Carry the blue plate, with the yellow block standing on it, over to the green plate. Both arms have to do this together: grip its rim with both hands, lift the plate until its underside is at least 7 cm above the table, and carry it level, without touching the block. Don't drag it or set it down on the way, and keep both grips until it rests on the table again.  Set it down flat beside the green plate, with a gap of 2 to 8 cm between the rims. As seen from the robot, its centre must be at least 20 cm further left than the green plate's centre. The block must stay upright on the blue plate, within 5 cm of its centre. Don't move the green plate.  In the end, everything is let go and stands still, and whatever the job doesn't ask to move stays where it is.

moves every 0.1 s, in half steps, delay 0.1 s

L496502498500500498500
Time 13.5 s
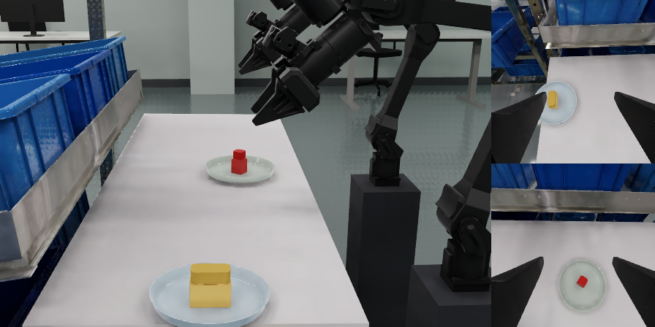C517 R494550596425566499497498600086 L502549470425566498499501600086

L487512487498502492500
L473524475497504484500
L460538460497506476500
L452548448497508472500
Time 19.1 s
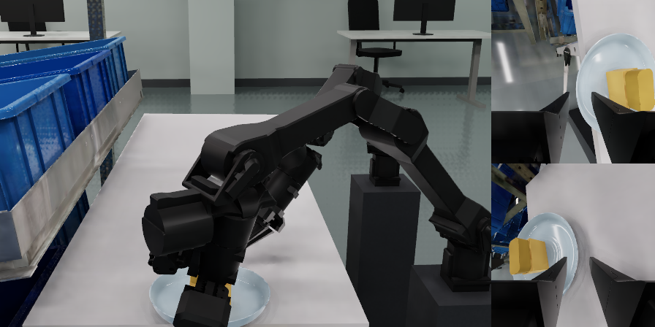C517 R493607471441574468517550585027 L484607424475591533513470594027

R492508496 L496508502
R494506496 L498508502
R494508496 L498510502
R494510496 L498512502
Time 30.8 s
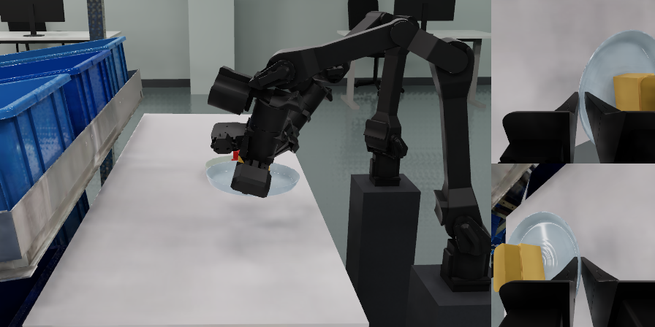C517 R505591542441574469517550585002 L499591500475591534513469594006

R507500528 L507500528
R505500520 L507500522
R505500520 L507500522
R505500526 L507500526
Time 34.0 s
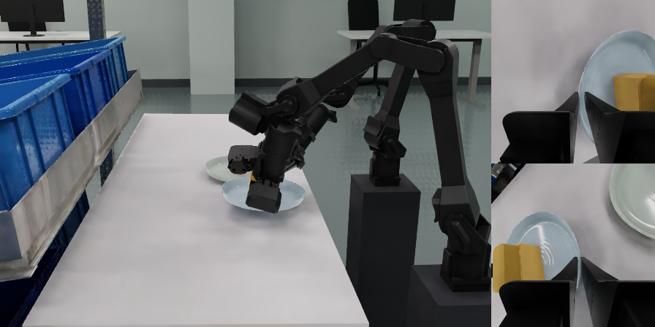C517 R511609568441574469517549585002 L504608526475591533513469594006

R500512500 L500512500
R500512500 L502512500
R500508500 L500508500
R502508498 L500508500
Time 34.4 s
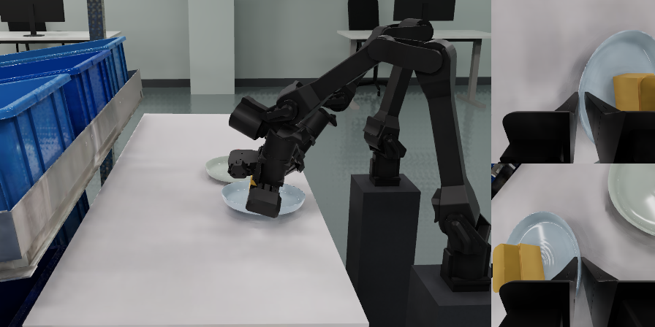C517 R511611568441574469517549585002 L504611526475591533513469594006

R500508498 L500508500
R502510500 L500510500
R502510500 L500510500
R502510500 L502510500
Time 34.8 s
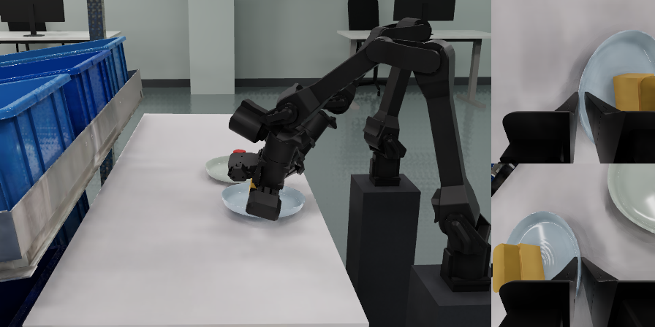C517 R511612568441574469517549585002 L504612526475591533513469594006

R500510500 L502510500
R500510500 L502510500
R500512500 L500510498
R504514500 L500510500
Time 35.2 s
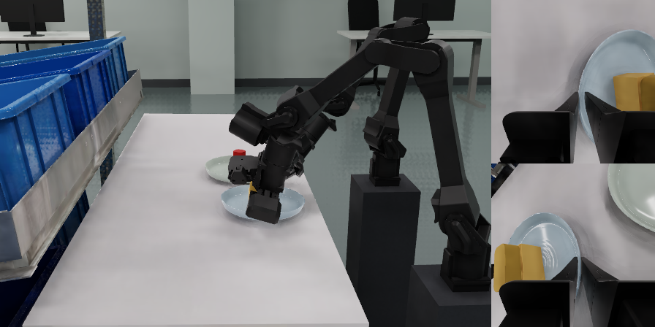C517 R510613568440573469517550585002 L504613526475591533513469594006

R506514500 L502510500
R506512500 L504508502
R506512502 L504506502
R506510502 L504506500
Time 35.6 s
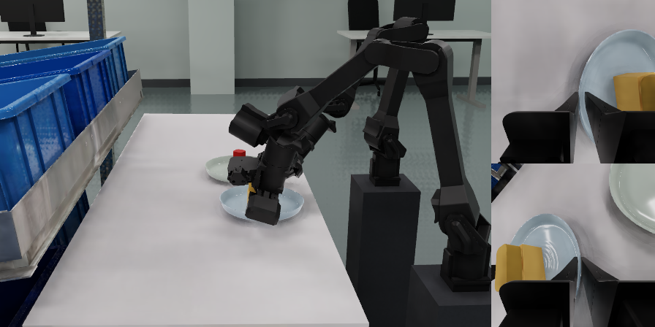C517 R510613568438572468516551585002 L504614525474591533513469594006

R506510500 L504506500
R508510500 L504506500
R506510502 L502506500
R506512502 L504506500
R508512500 L504506502
R508510500 L504506502
R508510500 L504506500
R508512502 L504506500
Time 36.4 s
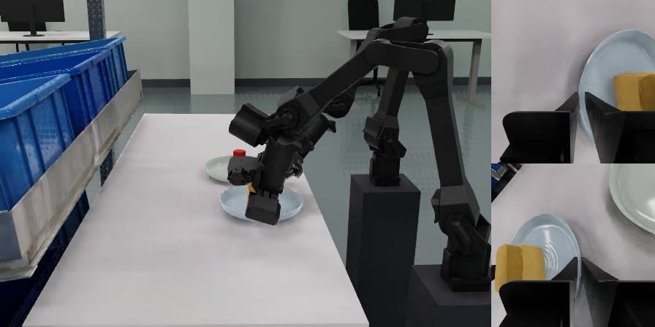C517 R510613568438572469516551585002 L504614526474591533513469594006

R508512502 L504506500
R508512500 L504506500
R508506502502498494514 L504502500500500498514
R508498502502498496511 L504498500500500498508
R508498502500500496523 L504498500500500498520
R504496500500500500508 L502496498500500498507
R508492504500500500511 L502488496500500500512
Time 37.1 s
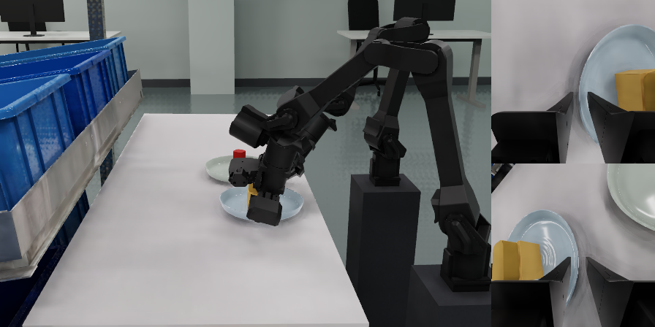C517 R511614568441574469517549585018 L505614525475591533513469594017

R514488507 L504480494
R516484509 L504474494
R516482509 L504472492
R514480507 L504472494
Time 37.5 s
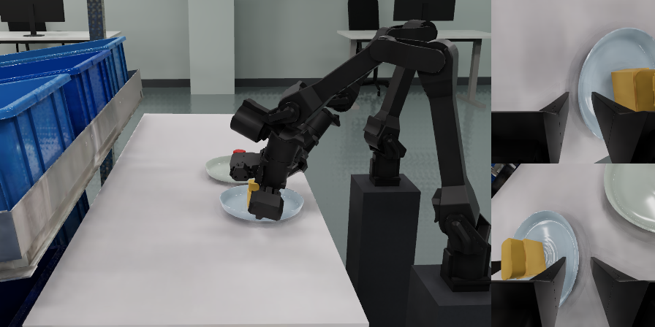C517 R513611569441574469517549585030 L505611524475591533512470594028

R512476505500500498511 L504472496502500500512
R510474504500500498511 L504470498502500500512
R508474502500500500505 L504468498502500500505
R506482502 L502474498
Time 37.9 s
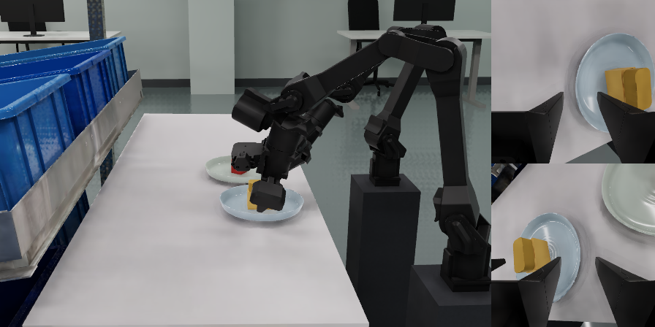C517 R515606570441574469517549585042 L506606523475591533512469594042

R504480502500500500511 L500474498500500500511
R502474502500500500511 L500472500500500500511
R502472502 L502468500500502500505
R504472502 L500468500
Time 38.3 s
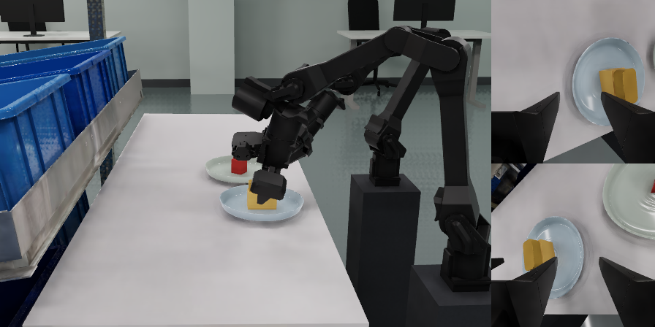C517 R516601571441574469517550585052 L506601523475591533512469594052

R502484500 L500478500
R502496500 L500492500
hold
hold
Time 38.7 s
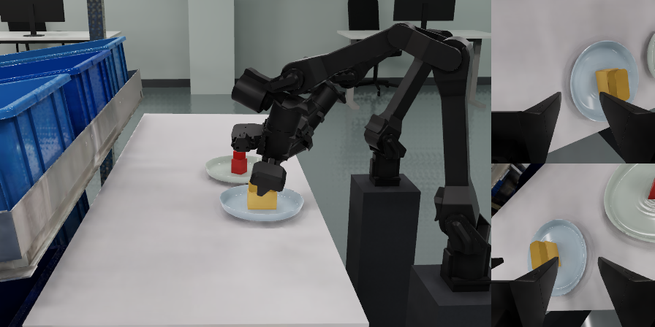C517 R516597571440574469517550585049 L506597523476591533513469594048

hold
hold
hold
hold
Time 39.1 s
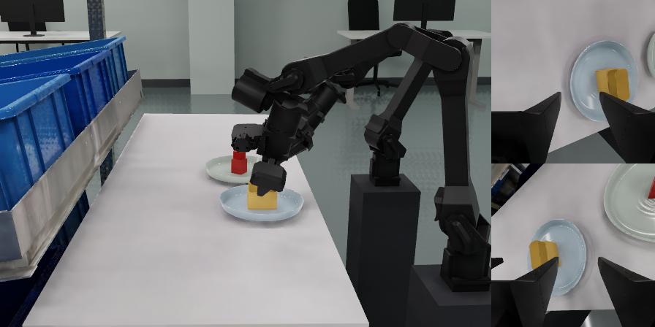C517 R516598571441574469517550585049 L506597523476591533513469594048

hold
hold
hold
hold
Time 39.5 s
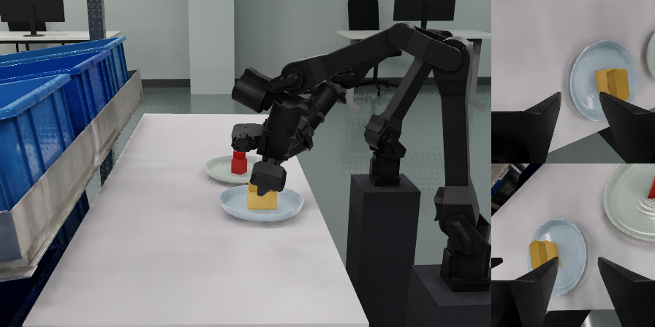C517 R516598571441574469517550585049 L506597523476591533513469594048

hold
hold
hold
hold
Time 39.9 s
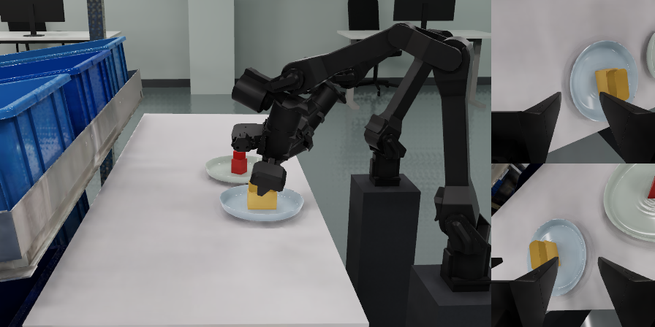C517 R516598571441574469517550585049 L506597523476591533513469594048

done
